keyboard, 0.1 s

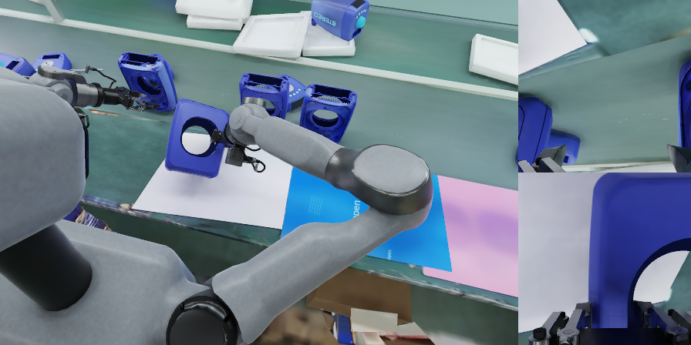R -124 746 584, -38 81 44, -91 -41 -3, 34. L -359 699 732, 61 60 52, -72 13 69, 87. Camera 860, 1 84 54, 100 -1 0

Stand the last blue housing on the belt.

R> a1 r7 w6 i4 q3 j2 x34 L> d6 r4 s13 e6 l1
